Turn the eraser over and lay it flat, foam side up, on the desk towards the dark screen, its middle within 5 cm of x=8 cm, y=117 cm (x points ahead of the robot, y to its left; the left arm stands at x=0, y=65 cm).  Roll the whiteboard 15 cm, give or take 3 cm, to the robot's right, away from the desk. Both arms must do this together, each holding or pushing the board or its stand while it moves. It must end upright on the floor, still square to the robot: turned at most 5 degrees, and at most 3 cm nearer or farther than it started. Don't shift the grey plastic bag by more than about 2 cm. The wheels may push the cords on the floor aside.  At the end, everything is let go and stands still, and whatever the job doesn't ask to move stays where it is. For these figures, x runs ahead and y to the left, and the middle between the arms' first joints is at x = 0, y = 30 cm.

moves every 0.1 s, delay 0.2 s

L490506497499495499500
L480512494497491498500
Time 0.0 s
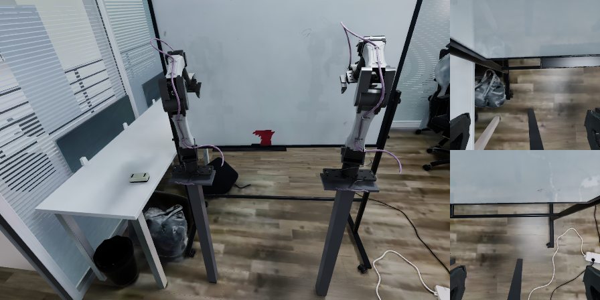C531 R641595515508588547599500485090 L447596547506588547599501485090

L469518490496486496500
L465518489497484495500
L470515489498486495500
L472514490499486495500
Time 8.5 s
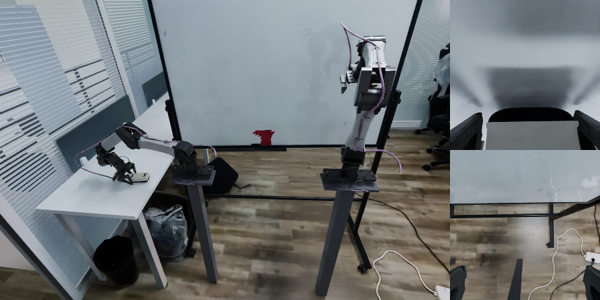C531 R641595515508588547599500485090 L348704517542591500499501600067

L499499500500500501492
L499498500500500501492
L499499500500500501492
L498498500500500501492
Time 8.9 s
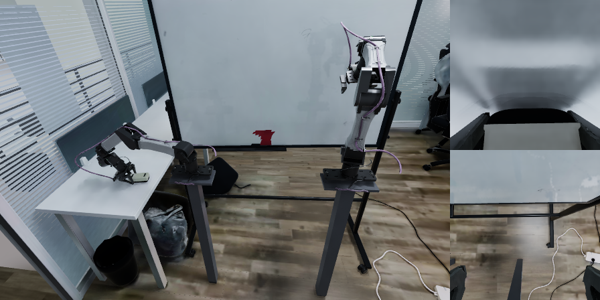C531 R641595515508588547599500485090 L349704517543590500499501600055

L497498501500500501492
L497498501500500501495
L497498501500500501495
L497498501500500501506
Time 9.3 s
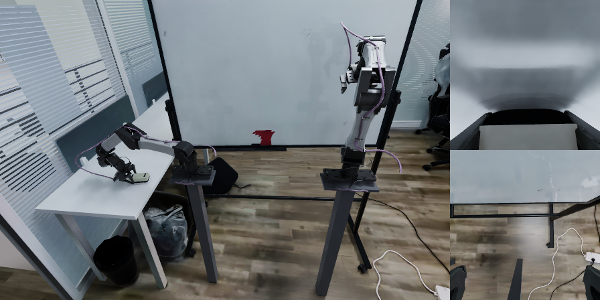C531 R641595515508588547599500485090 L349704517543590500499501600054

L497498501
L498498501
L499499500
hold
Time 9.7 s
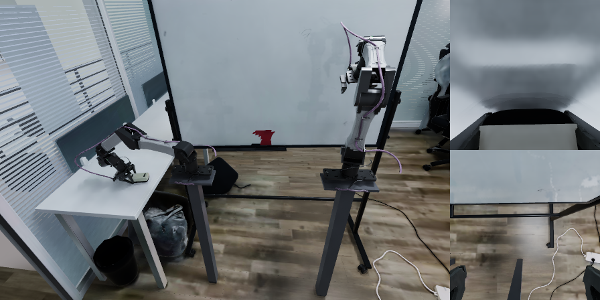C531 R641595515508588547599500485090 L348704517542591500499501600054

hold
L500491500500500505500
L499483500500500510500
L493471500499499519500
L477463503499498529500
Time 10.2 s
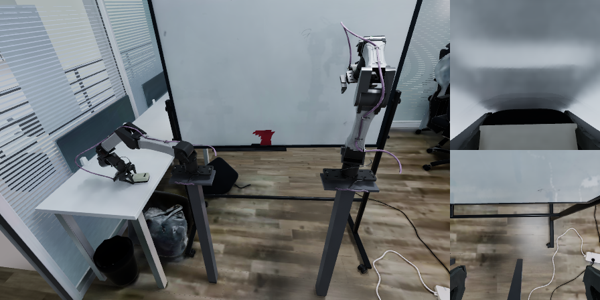C531 R641595515508588547599500485090 L352703516544590499499502600054

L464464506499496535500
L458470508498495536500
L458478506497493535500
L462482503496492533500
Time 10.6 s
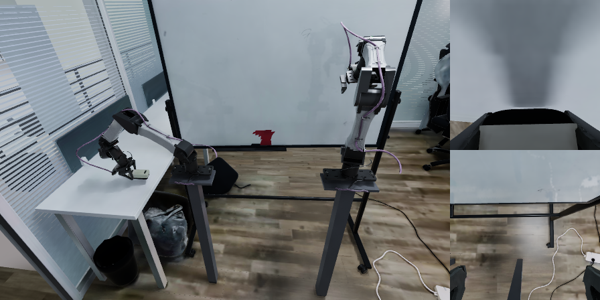C531 R641595515508588547599500485090 L349692515522598499496502600054

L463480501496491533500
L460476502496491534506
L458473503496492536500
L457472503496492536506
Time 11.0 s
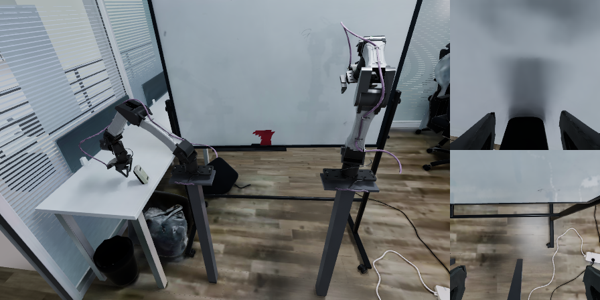C531 R641595515508588547599500485090 L343688514497600494488506599048

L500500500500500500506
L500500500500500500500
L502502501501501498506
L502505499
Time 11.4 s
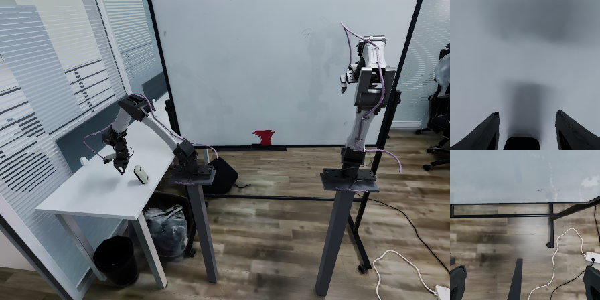C531 R641595515508588547599500485090 L339684514483598492485506599043

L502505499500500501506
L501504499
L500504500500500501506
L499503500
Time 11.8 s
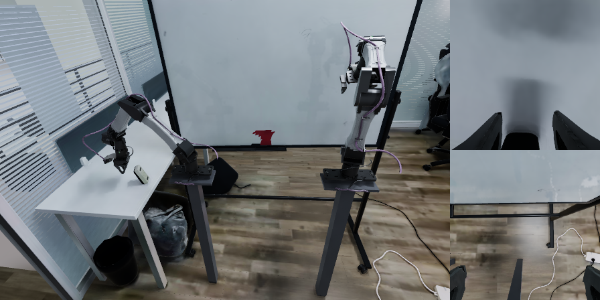C531 R641595515508588547599500485090 L339685514484598491485506599038

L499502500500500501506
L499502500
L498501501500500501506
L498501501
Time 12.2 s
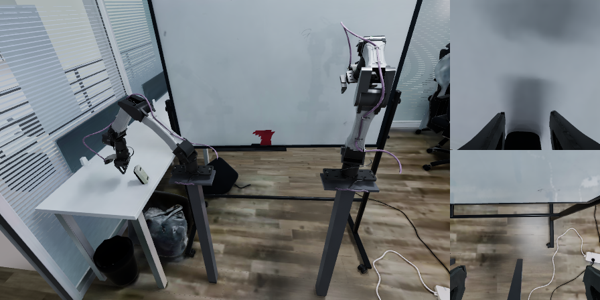C531 R641595515508588547599500485090 L340685514484598491485506599033

L499500500500500501506
hold
L500501500499500500506
hold
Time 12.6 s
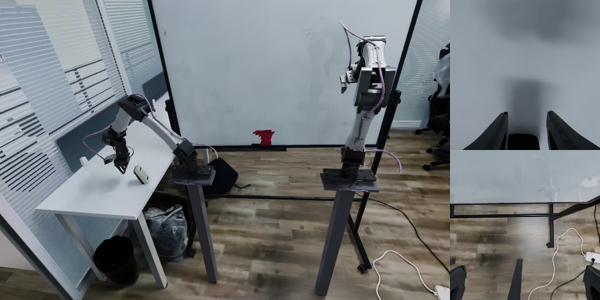C531 R641595515508588547599500485090 L339685514483598492485506599029

L499499500500500500506
hold
L499499499500500500506
hold
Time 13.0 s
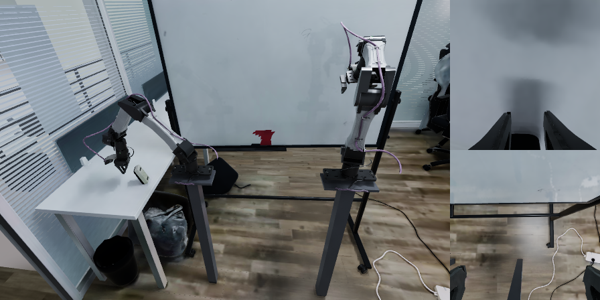C531 R641595515508588547599500485090 L340686514483598491485506599024

L499499500500500500506
hold
L499499501500500501506
hold
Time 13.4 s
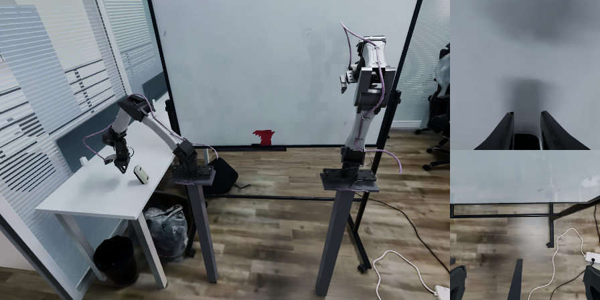C531 R641595515508588547599500485090 L340686514483598491485506599019

L499499501500500501506
hold
L500500500500500500506
hold
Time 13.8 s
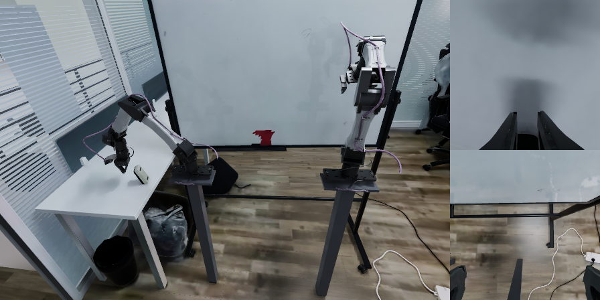C531 R641595515508588547599500485090 L340686514483598491485506599014

L500500500500500500506
hold
L500500500500500500506
hold
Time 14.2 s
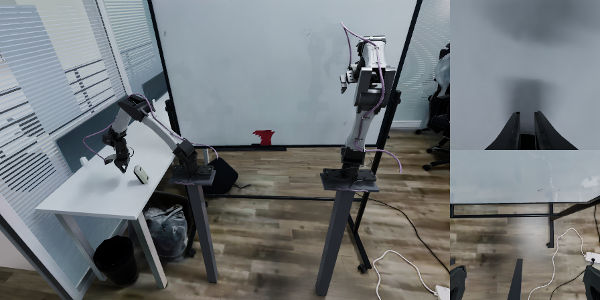C531 R641595515508588547599500485090 L340686514483598491485506599010

L500500500500500500506
hold
L500500500500500500506
hold
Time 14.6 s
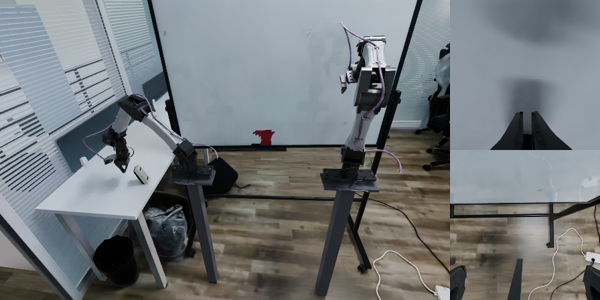C531 R641595515508588547599500485090 L340686514483598491485506599005

L500500500500500500506
hold
L500499500500500500506
hold
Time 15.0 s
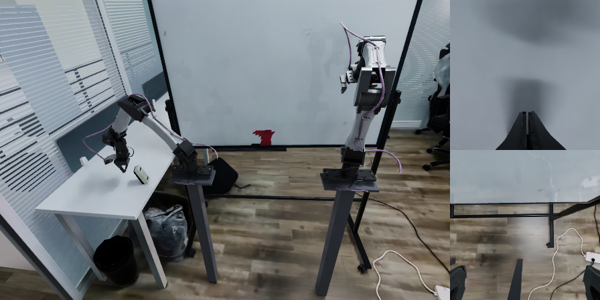C531 R641595515508588547599500485090 L340686514483598491485506599000

hold
L502500500501501496540
L503501500502501492540
L506502500503502485540
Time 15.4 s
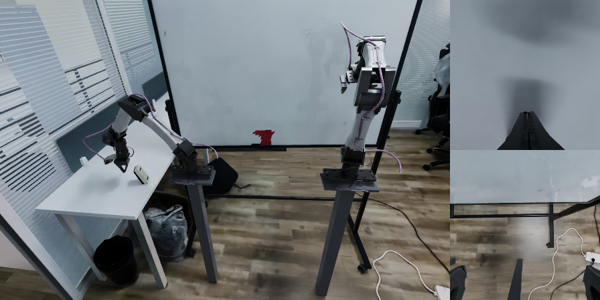C531 R641595515508588547599500485090 L339685514483598491485506599017

L511506499504502479540
L520511496505503474540
L528513495505503470522
L531511496505504469506
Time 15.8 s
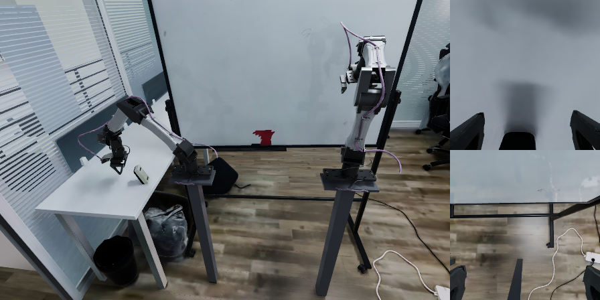C531 R641595515508588547599500485090 L336684515493600495486504599083

L531509498506504468500
L533507498506504468500
L534506497506503467500
L534504497504502473500
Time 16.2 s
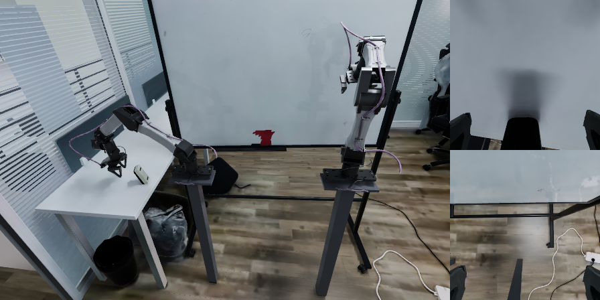C531 R641595515508588547599500485090 L338686514514599499490503599088

L532502497503501480500
L530499497502501485500
L522499499502500489500
L518500499501500491500
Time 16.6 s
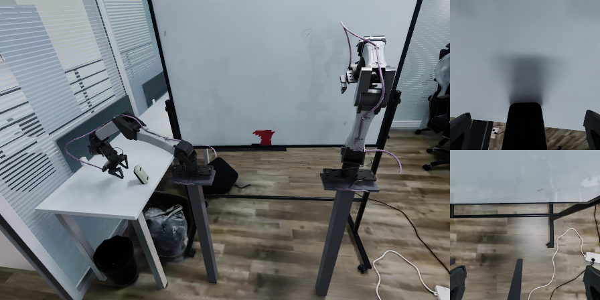C531 R641595515508588547599500485090 L342687513529596501493502600088

L516501499501500492500
L513502499501499493500
L509503499501499495500
L506504499500499497500
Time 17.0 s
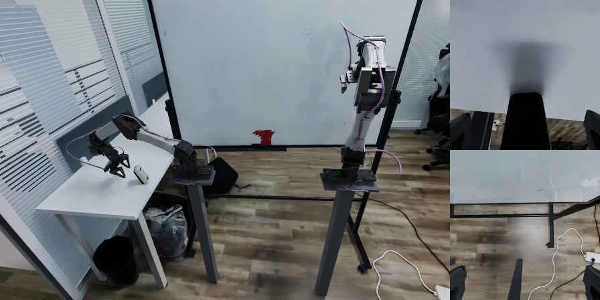C531 R641595515508588547599500485090 L344686514534594501493501600088

L503504499
L502504499
L501503500
hold
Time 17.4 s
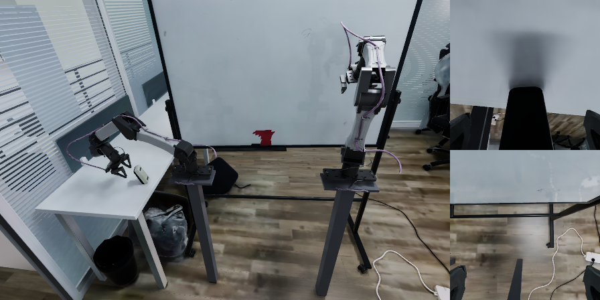C531 R641595515508588547599500485090 L346687513537593502492501600088

hold
L498500501
L498500501
L498500501
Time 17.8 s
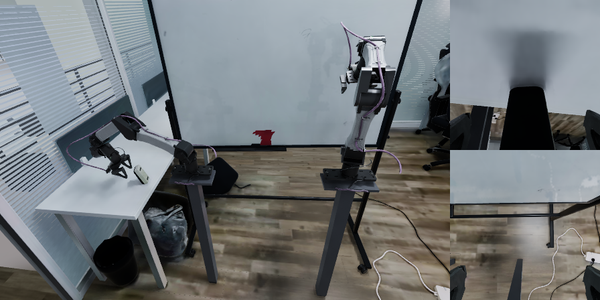C531 R641595515508588547599500485090 L346687513537593502492501600088

L498500500
L498500500
L498500501
L498500500
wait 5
L505501500500500498500
L511503501500500496500
L519507501501500493500
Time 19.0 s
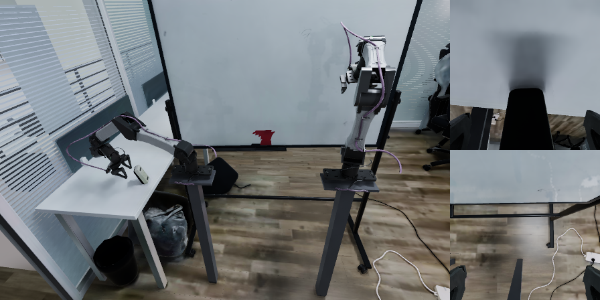C531 R641595515508588547599500485090 L346687513537593502492501600088

L524508503502499491500
L517504504502499494500
L515502505503499495500
L513501506503499495500
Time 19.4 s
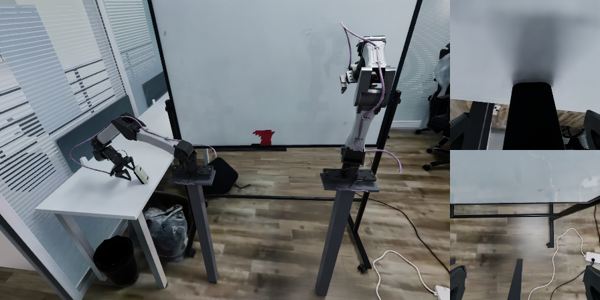C531 R641595515508588547599500485090 L353691512545589501492503600088

L515501507503499495500
L509498507503499497500
L510498507502500496500
L507497507502500497500
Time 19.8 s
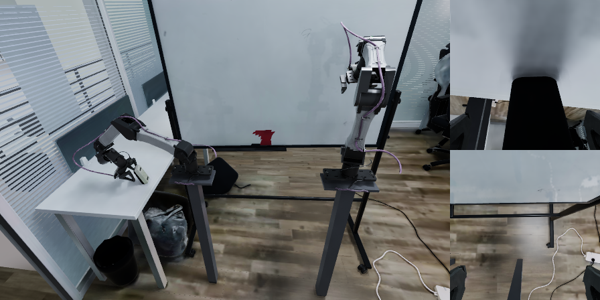C531 R641595515508588547599500485090 L358693512550587502491503600088

L509497507502500497500
L511498507502500496500
L513499506502500495500
L511499507502499496500
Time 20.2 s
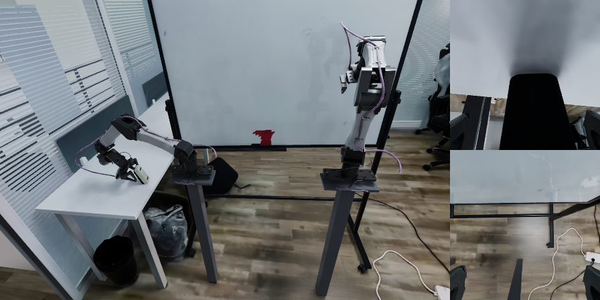C531 R641595515508588547599500485090 L360694512552585502491503600088

L509498506502499497500
L506498505502500498494
L502496506502500499494
L501495506502500500489
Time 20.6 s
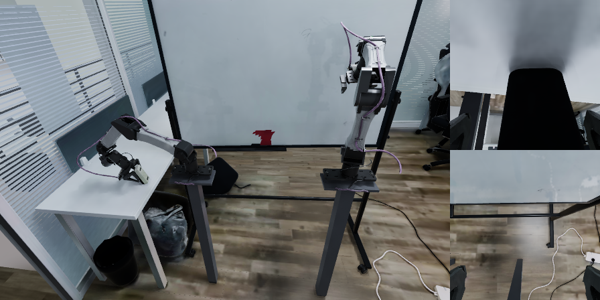C531 R641595515508588547599500485090 L362694512555584503491503600086

L501495506502500499489
L501495506502500499489
L501495505502500499489
L500495504501500500489
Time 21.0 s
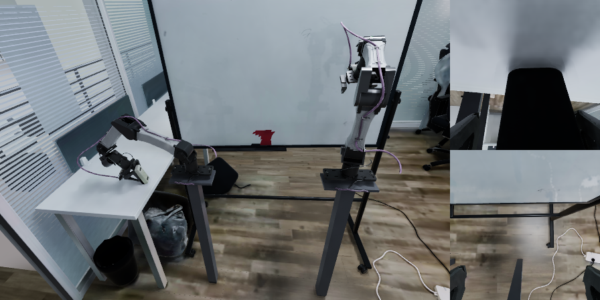C531 R641595515508588547599500485090 L362694513555584504490502600071

L500496502501500500489
L499496500500500500489
L499496500500500500489
L499496499500500500489
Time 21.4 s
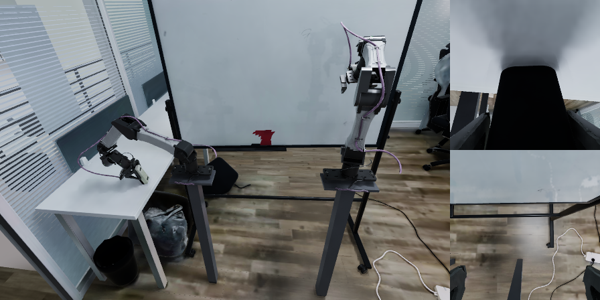C531 R641595515508588547599500485090 L363694514555583505490501600054

L499497499500500500494
L499497499500500500494
L499498499500500500494
L499498499500500500504
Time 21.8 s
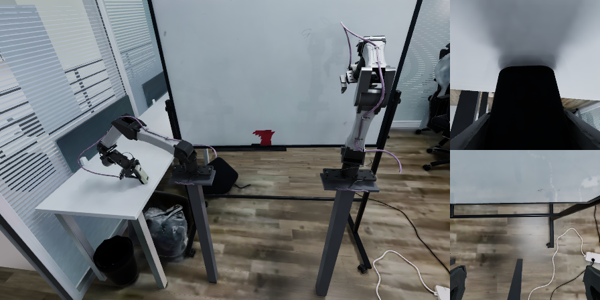C531 R641595515508588547599500485090 L363694514555583505490501600054

hold
hold
hold
hold
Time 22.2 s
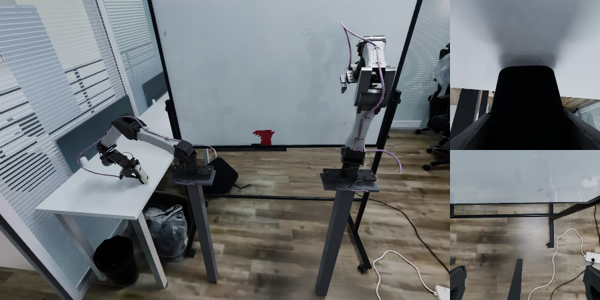C531 R641595515508588547599500485090 L363693514556583505490501600054

L497493500499500506500
L496486501499500510500
L490479501498500518500
L481476503498500526500
L474483504497500530500
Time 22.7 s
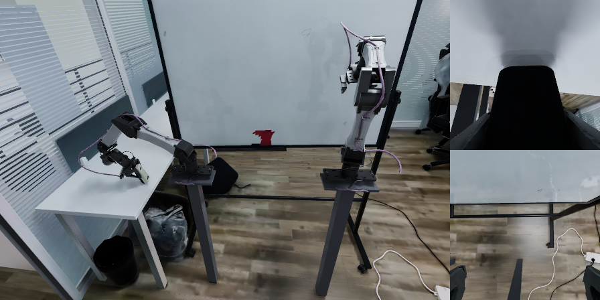C531 R641595515508588547599500485090 L364690513553585504490501600054

L470491504497499532500
L467500503496498532500
L466503502496498532500
L462502503496497533500
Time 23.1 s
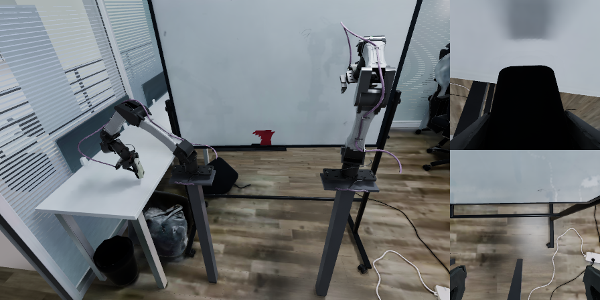C531 R641595515508588547599500485090 L360682514530595502491500600054

L459499504497497535500
L457498505497497536500
L456497505497497536500
L455498506497497537500
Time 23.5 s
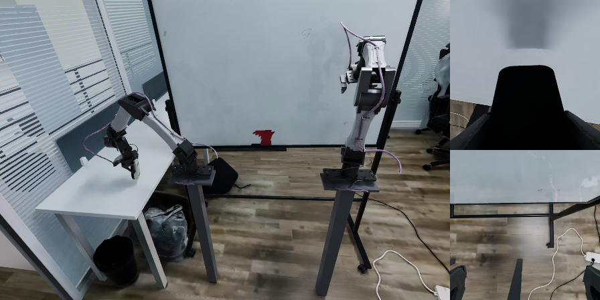C531 R641595515508588547599500485090 L355683513505600498490502599054

L455499505497497537500
L454499505497497538500
L453497505498497538500
L451496506499497540500
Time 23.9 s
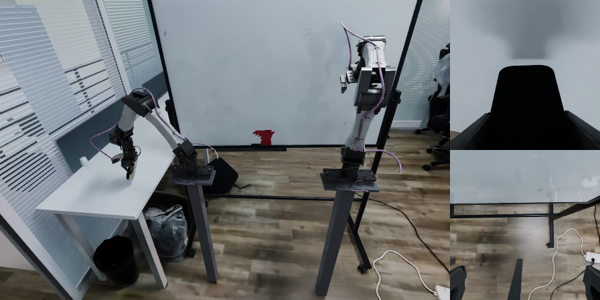C531 R641595515508588547599500485090 L350686513480598493490505599054

L450495507499497540500
L451496507499497541500
L452499506498497540500
L457507504497497539500
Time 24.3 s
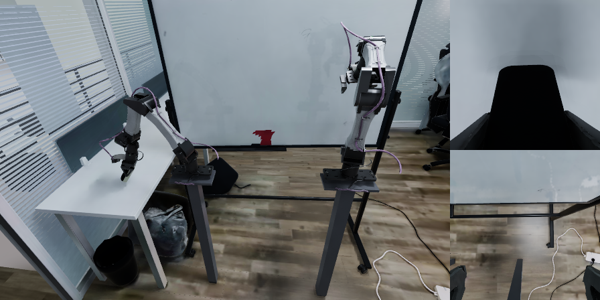C531 R641595515508588547599500485090 L341687514453588491488504599054

L461510502497497538500
L463505502497497537500
L466497502498497535500
L469490503499497532500
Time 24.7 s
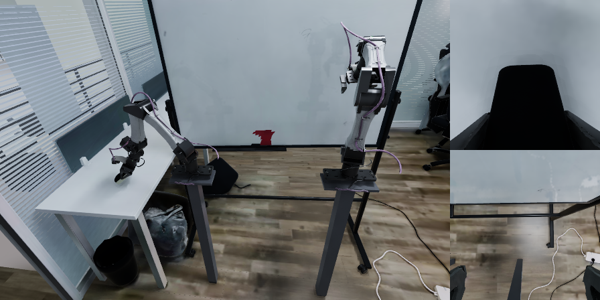C531 R641595515508588547599500485090 L333695515432572487487505599054

L475485503501497526500
L478485503501497523500
L480486503502498522500
L481490503501498521500
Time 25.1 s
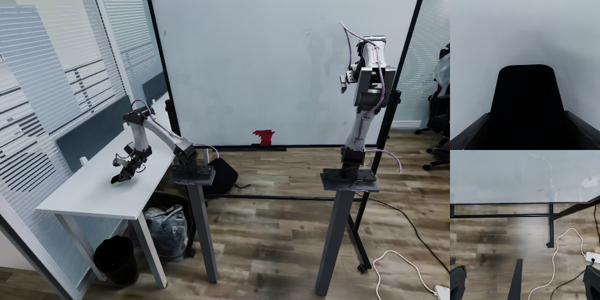C531 R641595515508588547599500485090 L328697515421559485486506599054

L485493502501498520500
L486492501501498520500
L487490502501498519500
L490487502502498516500
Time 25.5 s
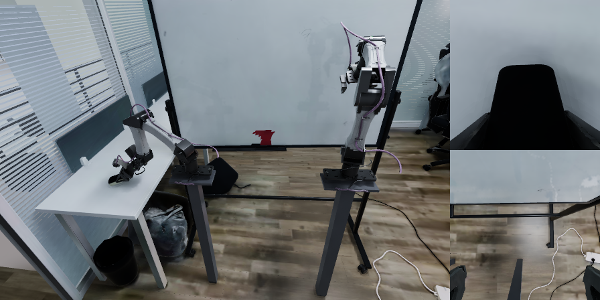C531 R641595515508588547599500485090 L325699515415550485486505599054

L493486501502498513500
L495486501503498511500
L496488500503498510500
L496490500502498510500
